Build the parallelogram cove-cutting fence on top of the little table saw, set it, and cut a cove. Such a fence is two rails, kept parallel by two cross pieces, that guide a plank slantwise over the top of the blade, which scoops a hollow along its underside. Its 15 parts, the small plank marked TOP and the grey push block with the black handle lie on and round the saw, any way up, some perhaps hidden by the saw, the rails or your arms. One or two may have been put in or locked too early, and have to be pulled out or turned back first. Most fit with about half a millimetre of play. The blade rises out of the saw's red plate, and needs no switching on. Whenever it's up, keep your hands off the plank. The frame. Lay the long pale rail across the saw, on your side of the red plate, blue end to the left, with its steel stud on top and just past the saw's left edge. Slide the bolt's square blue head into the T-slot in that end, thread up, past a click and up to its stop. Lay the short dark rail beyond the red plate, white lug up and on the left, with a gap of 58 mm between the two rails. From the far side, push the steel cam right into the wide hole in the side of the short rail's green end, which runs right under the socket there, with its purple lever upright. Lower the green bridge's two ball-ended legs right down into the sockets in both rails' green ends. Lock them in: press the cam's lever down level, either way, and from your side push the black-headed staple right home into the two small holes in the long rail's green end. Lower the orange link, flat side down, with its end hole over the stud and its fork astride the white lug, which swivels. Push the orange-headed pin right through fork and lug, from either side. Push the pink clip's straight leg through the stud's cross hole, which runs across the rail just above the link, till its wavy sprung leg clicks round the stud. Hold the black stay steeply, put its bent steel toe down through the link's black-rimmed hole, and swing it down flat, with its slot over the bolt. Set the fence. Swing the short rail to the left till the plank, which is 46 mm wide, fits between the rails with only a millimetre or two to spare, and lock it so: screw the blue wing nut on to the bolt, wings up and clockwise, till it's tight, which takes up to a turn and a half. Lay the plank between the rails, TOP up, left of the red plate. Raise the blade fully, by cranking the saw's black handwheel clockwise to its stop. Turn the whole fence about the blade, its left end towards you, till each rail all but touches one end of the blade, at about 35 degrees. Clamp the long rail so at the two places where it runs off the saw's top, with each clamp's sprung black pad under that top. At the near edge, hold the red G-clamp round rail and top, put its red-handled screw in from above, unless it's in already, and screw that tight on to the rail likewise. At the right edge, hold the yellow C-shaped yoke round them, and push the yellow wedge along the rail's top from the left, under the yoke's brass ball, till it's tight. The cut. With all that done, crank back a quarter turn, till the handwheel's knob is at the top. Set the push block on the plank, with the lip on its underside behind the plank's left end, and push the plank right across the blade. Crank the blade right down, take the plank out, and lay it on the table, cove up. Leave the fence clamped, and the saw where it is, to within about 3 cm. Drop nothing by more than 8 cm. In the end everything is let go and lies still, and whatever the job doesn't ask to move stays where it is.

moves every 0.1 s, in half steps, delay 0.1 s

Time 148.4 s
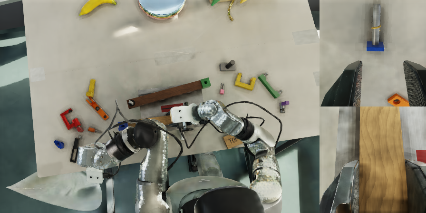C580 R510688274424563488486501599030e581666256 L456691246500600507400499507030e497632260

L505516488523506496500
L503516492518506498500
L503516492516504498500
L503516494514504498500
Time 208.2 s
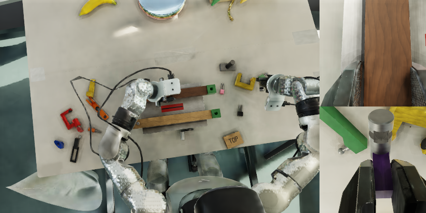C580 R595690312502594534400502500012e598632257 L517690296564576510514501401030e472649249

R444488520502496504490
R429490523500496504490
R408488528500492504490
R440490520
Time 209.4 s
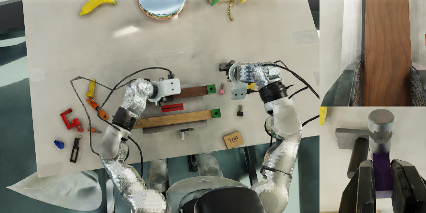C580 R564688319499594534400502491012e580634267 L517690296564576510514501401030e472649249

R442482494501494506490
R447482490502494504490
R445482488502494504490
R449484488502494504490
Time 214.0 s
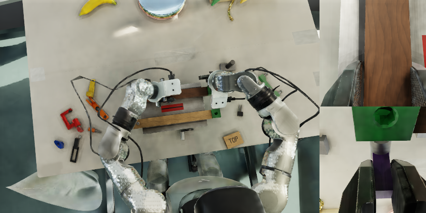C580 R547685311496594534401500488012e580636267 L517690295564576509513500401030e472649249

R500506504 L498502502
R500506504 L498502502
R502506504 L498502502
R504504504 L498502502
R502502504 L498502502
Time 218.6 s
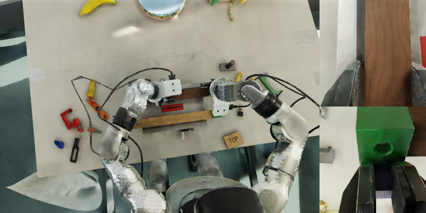C580 R548684305495594534401499488013e587637265 L518690295564576508513500401030e472649249

R500500500500500500508 L496502504
R504502502 L496502504
R504502502 L496502504
R504502502 L496502504
R504502502 L496502504
R504502500 L496502504
L496502504
L496502504
L496502504
R505470492 L496502504
R508440485 L496502504
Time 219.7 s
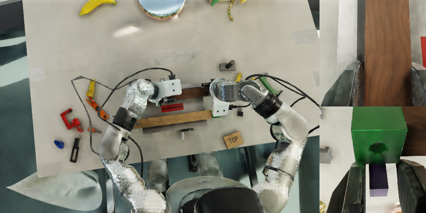C580 R548684305495594534401499488022e587636264 L518690295564576509513500401030e472649249

R528434485502494502500 L496502502
R545442489504488504500 L496502502
R553456494506486505500 L496502504
R553468496506482505500 L496502504
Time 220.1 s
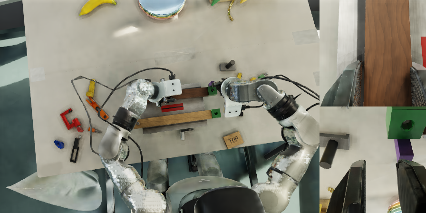C580 R555674303495593535401501486022e592632261 L518690295564576509513500401030e472649249

R562478501506480505500 L496502504
R574484504508478503500 L496502502
R552490504506486501500 L496502502
R552494504506486501500 L496502502
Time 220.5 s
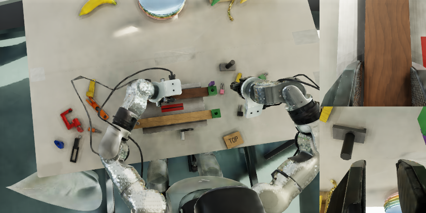C580 R567671303489592537403499474022e599630256 L518690295564576509513500401030e472649249

R560494504506484503500 L496502504
R586496507508484501500 L496502504
R557492508508490501500 L494502503
R561492509508490499500 L496502504
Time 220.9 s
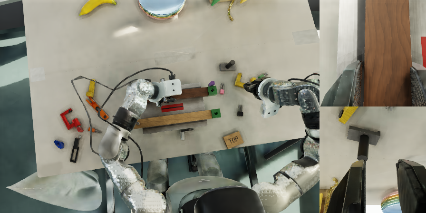C580 R577672303484591538406498465022e603630252 L518690295564576509513500401030e472649249

R566492507508486501500 L496502504
R589496510510484497500 L496502504
R559494510508488497500 L496502502
R555512508506488497500e511484477 L496502502
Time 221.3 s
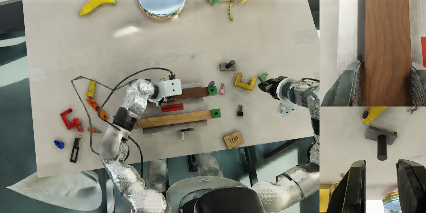C580 R588671304479589539409497458022e606630247 L518690295564576509513500401030e473649249

R560528506506486499500e511486477 L496502502
R576536506508484499500 L496502504
R570554504506484499500 L496502504
R562562505506486499500 L496502504
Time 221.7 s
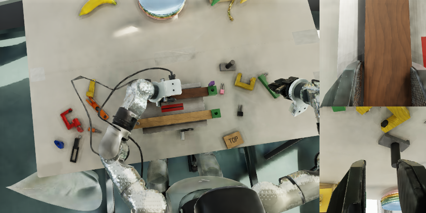C580 R598675305475588540413498450022e608628244 L518690295564576509513500401030e473649249

R554566504504490498500 L496502502
R540544504504494498500 L496502502
R532534505504496498500 L496502502
R528530503 L496502504
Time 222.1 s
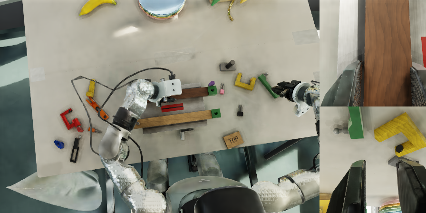C580 R605686305472587540417498445022e608631245 L518690295564576509513500401030e473649249

R528532501504498498500 L496502504
R526524503 L496502502
R522520502504498498500e493504513 L496502502
R520514502e491498513 L496502502
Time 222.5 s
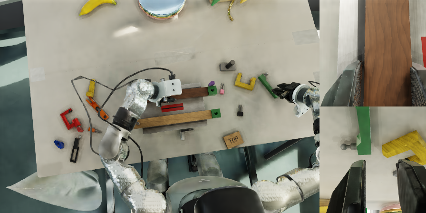C580 R608691305471587540418499443022e607634246 L518690295564576509513500401030e473649249

R520516498 L496502504
R523522492498502498500 L496502504
R518516498 L496502504
R518514500 L496502502
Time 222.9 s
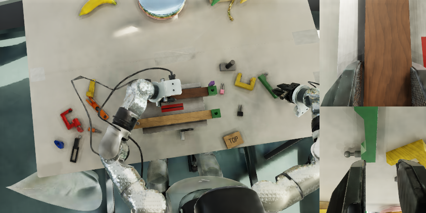C580 R609694305470587540419499441022e606635248 L518690295564576509513500401030e473649249

R516508500 L496502502
R514502500 L496502502
R512500499 L496502502
R510500497 L496502502
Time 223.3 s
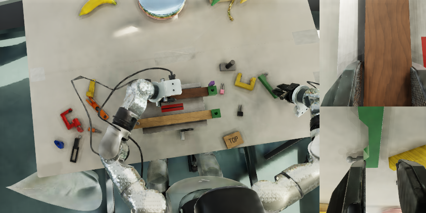C580 R610695306470587540419499441022e606636249 L518690295564576509513500401030e473649249

R510500497 L496502504
R510500497 L494502503
R510500497 L494502503
R508498499 L496502502
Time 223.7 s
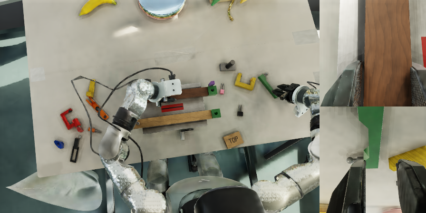C580 R610695305470587540419500442022e606636249 L518690295564576509513500401030e473649249

R504500500 L496502502
L496502502
L496502504
L496502504
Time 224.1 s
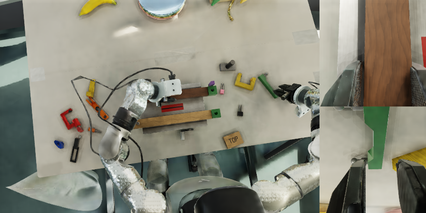C580 R611695305471587541418500442022e606636249 L518690295564576509513500401030e473649249

L496502502
R498512504500498500506 L496502502
R495522508500498500506 L496502502
R495528512 L496502504
R497524514 L496502504
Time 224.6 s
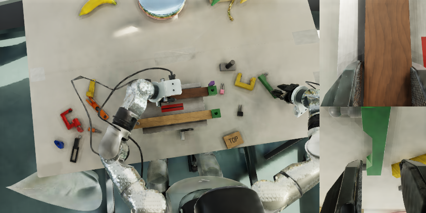C580 R611698306471587540419500442027e605638250 L518690295564576509513500401030e473649249

R499516512 L496502504
R499510510 L496502502
R497508510 L496502502
R497510508 L496502502
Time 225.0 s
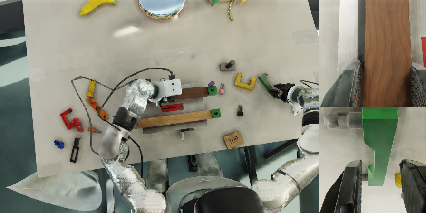C580 R610702307471587540419500442027e603642252 L518690295564576509513500401030e473649249

R497510508 L496502502
R497510508 L496502504
R497508508 L496502504
R499504506 L494502503
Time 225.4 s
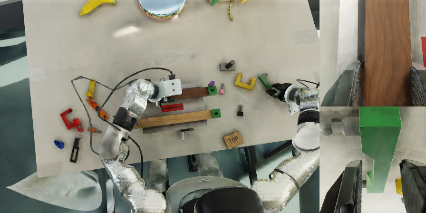C580 R609704308471587540419500441027e601644253 L518690295564576509513500401030e473649249

R502500504 L496502502
L496502502
L496502502
L496502502
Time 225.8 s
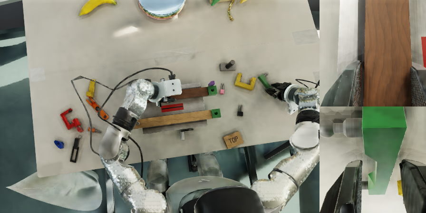C580 R609705309471587541419500442027e600646254 L518690295564576509513500401030e473649249

L496502504
L494502503
L494502503
L496502502
R500500500500498500472 L496502502
R500498500500498500472 L496502502
R502500500500500500486 L496502502
